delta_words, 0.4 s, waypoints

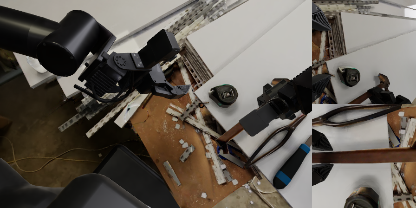R 328 734 164, 15 98 9, -57 1 82, 25. L 67 649 240, 65 71 27, 38 0 -93, 84. Camera 943, 0 97 23, 100 0 0

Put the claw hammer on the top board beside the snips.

R right 12 down 18 away 9 ccw 3 close 25 L right 0 close 1
